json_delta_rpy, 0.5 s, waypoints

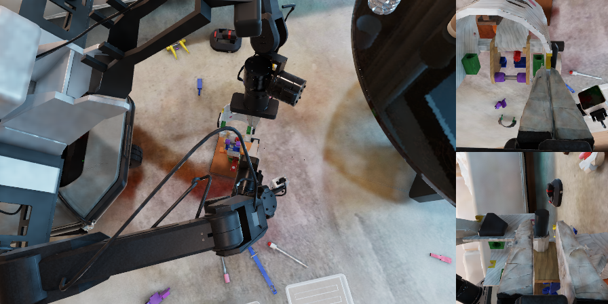R 369 -11 194, 25 95 -17, -2 -17 -99, 18. L 361 24 267, -1 -17 -99, 98 -21 2, 4. Camera 298 -308 987, 0 33 -94, 100 0 0

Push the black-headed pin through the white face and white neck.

{"right": {"position": {"x": -1.3, "y": -24.6, "z": 5.1}, "rotation": {"roll": 0.0, "pitch": -0.6, "yaw": -0.6}}, "left": {"position": {"x": -0.1, "y": 0.0, "z": 0.0}, "grip": 0.00}}
